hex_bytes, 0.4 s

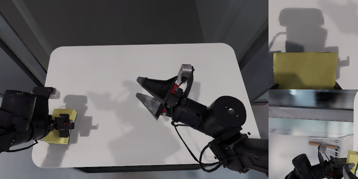R 18 430 207, -89 -2 46, 1 100 7, 87. L -219 578 176, 22 89 41, 97 -20 -11, 61. Camera 641, 0 90 44, 100 0 0

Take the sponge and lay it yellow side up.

7FF7FB80080F80080300B78C7CF8A79B67B68EB8DD
